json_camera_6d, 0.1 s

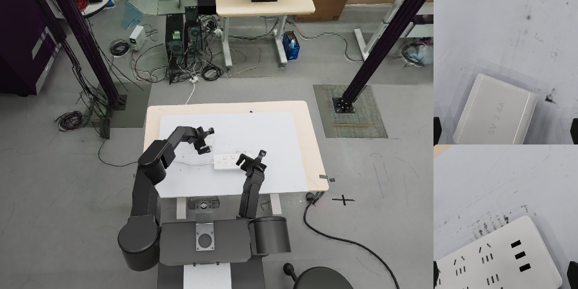R 169 79 1371, -6 -39 92, 87 44 24, 99. L -59 -5 1483, 48 27 84, 30 84 -45, 99. Camera 1326, 1 -48 -88
{"right": {"position": [0.169, 0.079, 1.371], "rotation": [0.498, -0.808, -0.316, 0.865, 0.439, 0.242], "gripper": 0.099}, "left": {"position": [-0.059, -0.005, 1.483], "rotation": [0.825, -0.466, -0.320, 0.303, 0.842, -0.447], "gripper": 0.099}}

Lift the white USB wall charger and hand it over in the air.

{"right": {"position": [0.169, 0.079, 1.371], "rotation": [0.498, -0.808, -0.316, 0.865, 0.439, 0.242], "gripper": 0.099}, "left": {"position": [-0.055, 0.004, 1.489], "rotation": [0.828, -0.465, -0.312, 0.299, 0.838, -0.456], "gripper": 0.099}}
